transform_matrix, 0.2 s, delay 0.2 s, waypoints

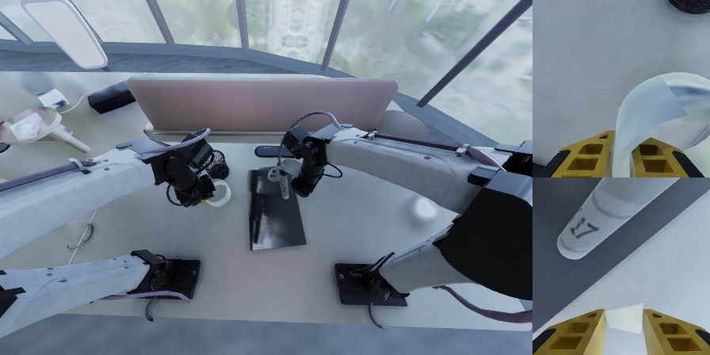R 269 -123 70, -1 -4 -100, 83 -55 1, 26. L 219 211 84, 2 0 -100, 51 -86 1, 7. Camera 57 1 560, 45 1 -89, 2 -100 0
right matrix: 0.553 0.833 -0.011 0.269 0.832 -0.553 -0.036 -0.123 -0.036 0.011 -0.999 0.070; gripper: 0.026
left matrix: 0.861 0.508 0.021 0.219 0.508 -0.862 0.003 0.211 0.019 0.008 -1.000 0.084; gripper: 0.007

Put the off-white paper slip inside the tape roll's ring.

right matrix: 0.632 0.775 0.005 0.265 0.775 -0.632 -0.018 -0.062 -0.011 0.015 -1.000 0.079; gripper: 0.022
left matrix: 0.861 0.508 0.018 0.219 0.508 -0.862 0.002 0.211 0.017 0.007 -1.000 0.084; gripper: 0.003
